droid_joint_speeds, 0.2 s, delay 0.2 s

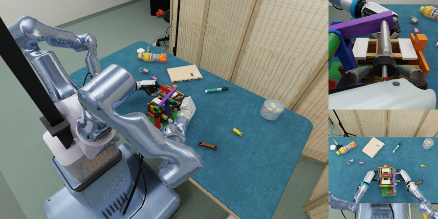R joints 12 -103 44 -84 -90 20 15, 397 -96 101, -3 91 -41, 100 3 0, 47, tips -6 63 135, -4 131 142, -12 86 85, -30 85 81, -49 91 78. L joints -62 -109 8 -79 39 76 -18, 395 13 72, 3 -87 -50, 100 4 0, 0, tips -8 84 129, -6 110 137, 5 86 86, 23 87 81, 41 93 79. Camera -130 -521 780, 49 47 -73, 68 -73 0

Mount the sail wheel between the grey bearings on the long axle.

[-0.01, 0.07, -0.01, -0.03, -0.03, 0.00, 0.08, 0.47, 0.000, 0.000, 0.000, 0.000, 0.000, 0.000, 0.000, 0.000, 0.000, 0.000, 0.000, 0.000, 0.000, 0.000, 0.000, 0.00, 0.00, 0.00, 0.00, 0.00, 0.00, 0.00, 1.00, 0.000, 0.000, 0.000, 0.000, 0.000, 0.000, 0.000, 0.000, 0.000, 0.000, 0.000, 0.000, 0.000, 0.000, 0.000]
